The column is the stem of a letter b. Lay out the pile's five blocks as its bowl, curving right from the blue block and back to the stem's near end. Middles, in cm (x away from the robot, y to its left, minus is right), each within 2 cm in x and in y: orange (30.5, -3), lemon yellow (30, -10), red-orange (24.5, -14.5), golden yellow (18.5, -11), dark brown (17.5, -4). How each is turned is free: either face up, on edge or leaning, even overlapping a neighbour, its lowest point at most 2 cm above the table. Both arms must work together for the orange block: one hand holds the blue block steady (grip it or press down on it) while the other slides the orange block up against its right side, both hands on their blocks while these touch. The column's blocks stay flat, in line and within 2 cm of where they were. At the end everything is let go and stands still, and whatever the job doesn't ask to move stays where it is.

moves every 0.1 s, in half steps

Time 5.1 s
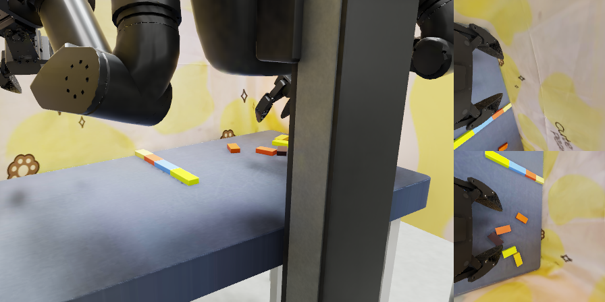C517 R529560515462582542576502565093e600507429 L399531464478561576595497530093e469516369

R512504519504494503491
R522510538506488503491
R550532564508482503475
R559542582510476506479
R569550579509478504472e573462550
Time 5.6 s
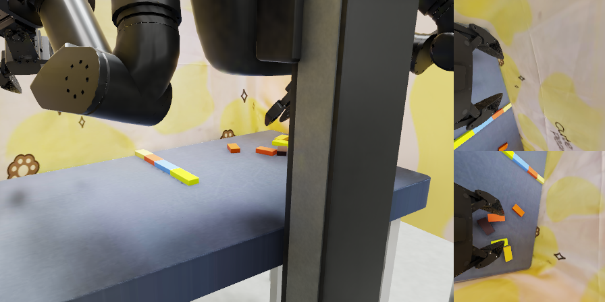C517 R535564529449576541564501577068e611502436 L399531464478561576595497530093e469516369

R562548567507482505481e555470545
R547542547505488502483
R535536532503492501491
R514518513501496502495
R507506510
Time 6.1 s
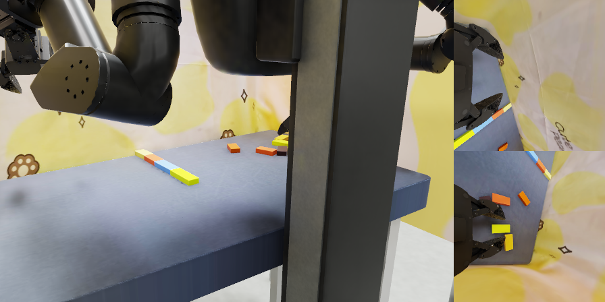C517 R543572538444573538556500583049e618499442 L399531464478561576595497530093e469516369

R498498505
R500498504
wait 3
R497514504
R496530505
R496540500
R497538499
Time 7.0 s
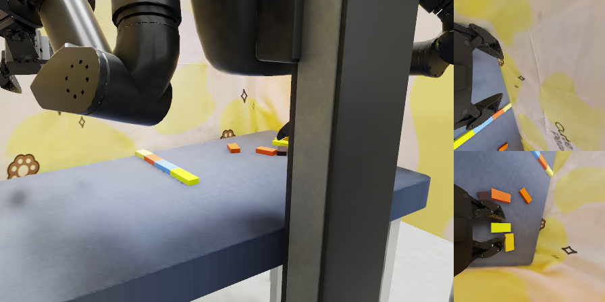C517 R543578539443573539557500582048e617500444 L399531464478561576595497530093e469516369

R499526498499500498489
R498518496499500498489
R497508499500500500471
R499504498500500500476
R497490499500500500484
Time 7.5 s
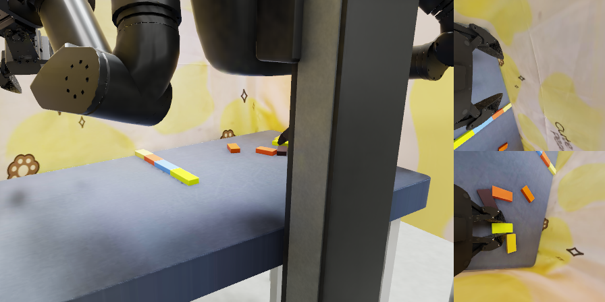C517 R543580539444573539557500582027e617501444 L399531464478561576595497530093e469516369

R497478499500500500490
R496458497500500500490
R495446491500500500490
R495464494
R497490495
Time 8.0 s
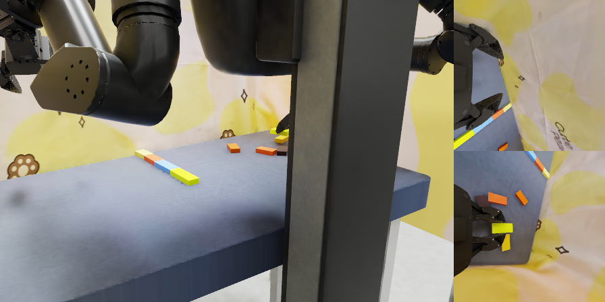C517 R541571539444573540557499582027e618500443 L399531464478561576595497530093e469516369

R503504494
R502502495
R502502495
R502502495
R503502496
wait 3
R479494486500494500490
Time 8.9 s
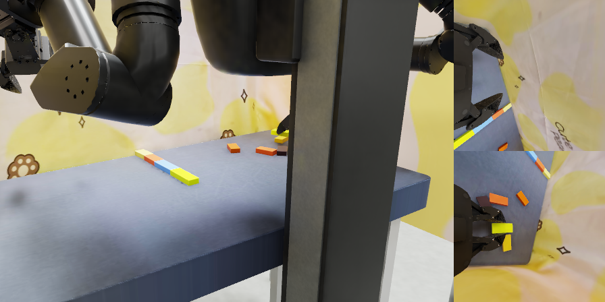C517 R541572538444573539556500583027e618500443 L399531464478561576595497530093e469516369

R458488472500490500490
R427488450500486500490
R407490438500482500490
R390490433499478503490
R391492435501478502490
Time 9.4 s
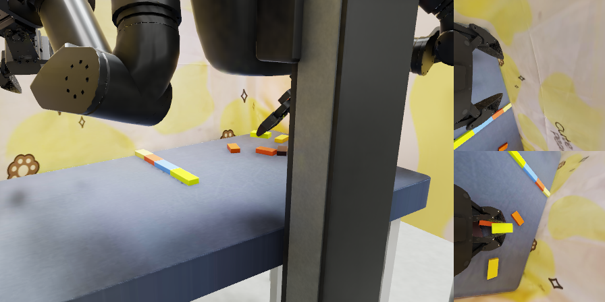C517 R522570524440574530544500590027e616502446 L399531464478561576595497530093e469516369

R390494433501478502490
R388494432501476502490
R388494432501476502490
R388492432501478502490
R401504441502480504490
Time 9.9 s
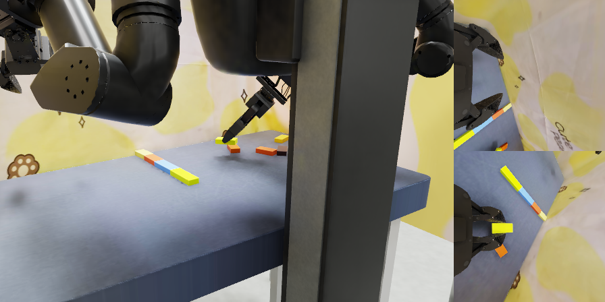C517 R496570507435574518527500596027e608509455 L399531464478561576595497530093e469516369

R412516449502482504490
R443530464500488500490
R458528477500492500490
R479532495
R491534500
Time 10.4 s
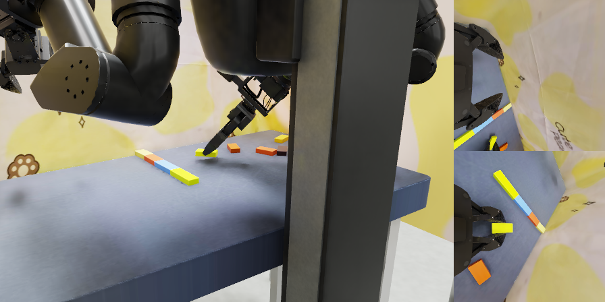C517 R485577500433573512519501598027e602513458 L399531464478561576595497530093e469516369

R497528504
R499520503
R496506502501500502515
R497500504503500501515
R499500503502500499512
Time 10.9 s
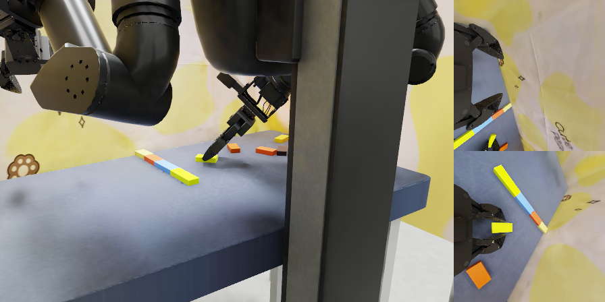C517 R485581500433573513519500598038e601513458 L399531464478561576595497530093e469516369

R500502500500500500505
hold
hold
hold
hold
R501482502
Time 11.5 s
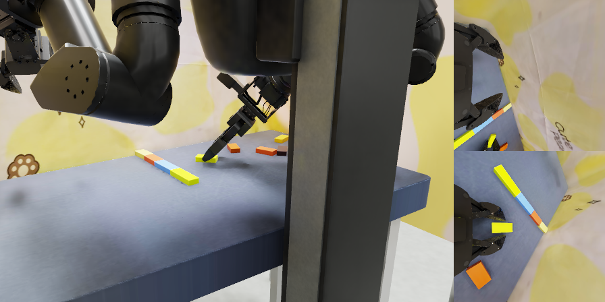C517 R485580500433573513519500598041e602513457 L399531464478561576595497530093e469516369

R500464500
R520446512501506502500
R545442521500514500500
R584464540500524500500
R605482549500530500500
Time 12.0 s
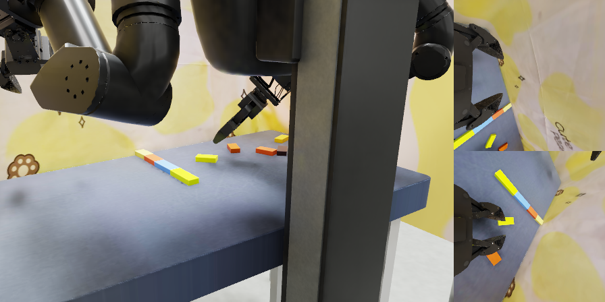C517 R496570506434573521531500595041e607509451 L399531464478561576595497530093e469516369

R627500553501534497505
R624500552500536500505
R615508543499532498506
R600510540499526498500
R569514527499518498500
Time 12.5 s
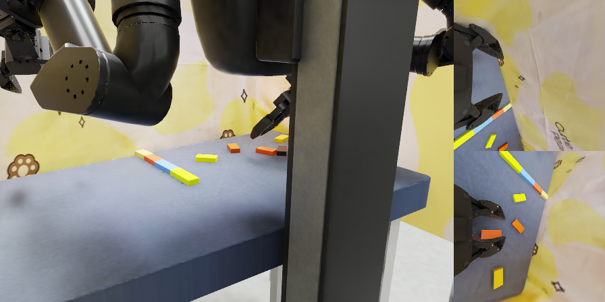C517 R522570518442573537554500584047e615500435 L399531464478561576595497530093e469516369

R550518519499514498500
R522510507500506500500
R510506502
hold
hold
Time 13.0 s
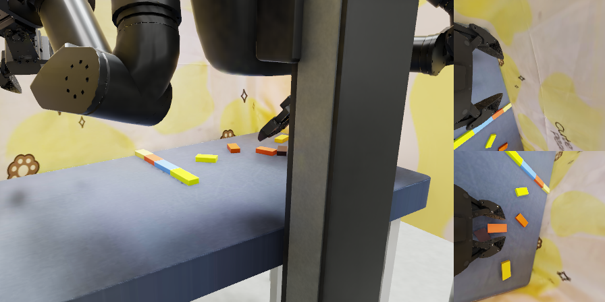C517 R527572519444573539558500582047e615498433 L399531464478561576595497530093e469516369

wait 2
R500516500
R498532501
R497538499
R495534503
R496524505500500500490
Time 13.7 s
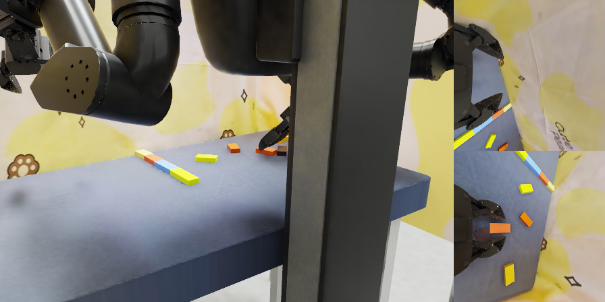C517 R527580519444573539557500582046e614499434 L399531464478561576595497530093e469516369

R495514503500500500490
R494504505501500502471
R495500503500500500476e507498512
R496486502500500500483e511496512
R496472502501500502490
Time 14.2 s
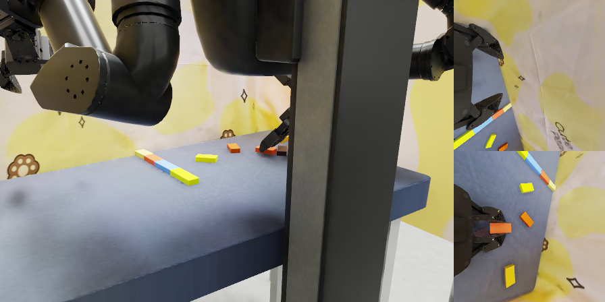C517 R527579519444573539558500582027e615499435 L399531464478561576595497530093e469516369

R493454499501500502490
R493446495500500500490
R492460497
R496486502
hold
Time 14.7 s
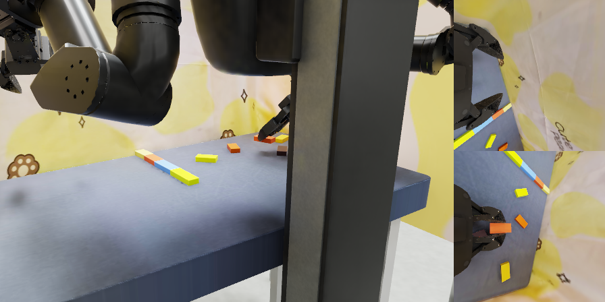C517 R526572518444573539557500582027e616498434 L399531464478561576595497530093e469516369

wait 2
R485494485500498500490
R470488473500494500490
R444484448500486500490
R431486437500484500490
R417488428500482504490
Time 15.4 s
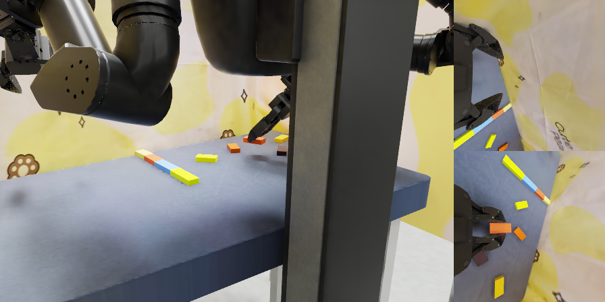C517 R515570508442574534550500586027e616499436 L399531464478561576595497530093e469516369

R417492428500482504490
R425508435499482503490
R434518447501484502490
R455526462500490500490
R467528472500494500490
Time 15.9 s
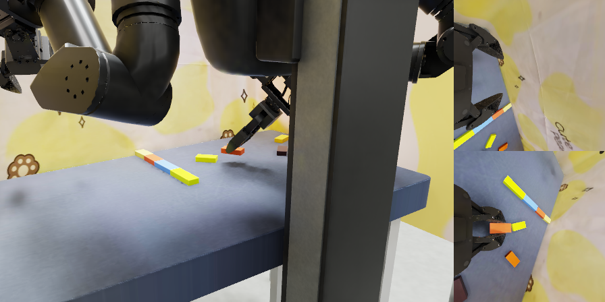C517 R501574494438574527540500592027e612503439 L399531464478561576595497530093e469516369

R484530490
R491534496
R496526502
R496518502
R495504503501500502516
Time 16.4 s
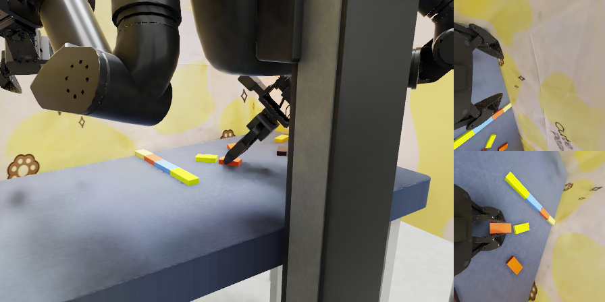C517 R500581493438574527539500592028e611504440 L399531464478561576595497530093e469516369

R496498502501500502515
R496496502501500502512
R498498501500500500505
hold
hold
